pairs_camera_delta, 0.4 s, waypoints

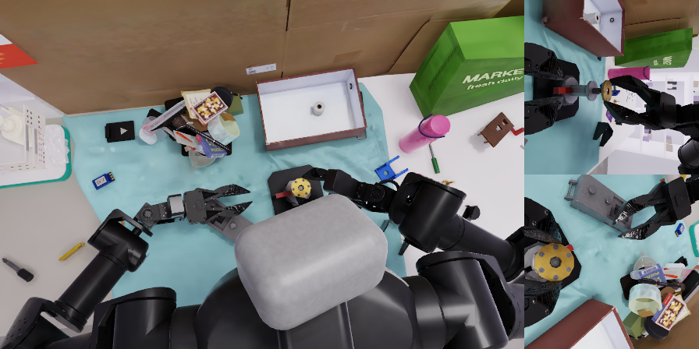R 102 34 984, -64 -9 77, 30 -94 15, 50. L -40 61 1000, 95 -16 28, 21 96 -16, 21. Camera 1116, 0 -16 -99

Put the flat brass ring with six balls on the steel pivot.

R: position x=+0 y=+1 z=+5 rotation rx=-0.1 ry=-0.5 rz=+0.6 grip=-41 | L: position x=+0 y=+0 z=+0 rotation rx=+0.0 ry=-0.1 rz=-0.1 grip=+1
